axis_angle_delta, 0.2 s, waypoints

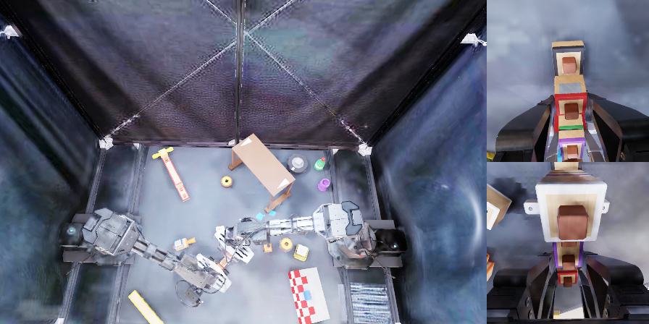R -63 21 57, -19 15 -97, -63 -77 1, 31. L -109 59 42, 21 -15 -96, 63 78 1, 31. Camera -228 6 1245, 42 -3 -91, 1 -100 3

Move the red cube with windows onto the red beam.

right position: 0.2 -1.1 -1.9; rotation: -0.95 -0.29 0.11 3.2; gripper: 1.8
left position: 0.0 0.0 2.0; rotation: -0.85 0.44 0.29 0.1; gripper: 1.8
